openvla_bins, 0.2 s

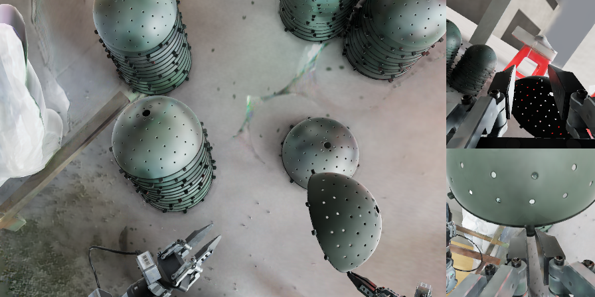R 269 266 1020, -74 -57 37, 48 -6 87, 10. L -20 160 919, 72 -69 -4, 46 53 -72, 32. Camera 1332, 0 -25 -97

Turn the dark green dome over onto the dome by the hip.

131 131 140 133 140 123 0 109 137 119 140 113 123 80
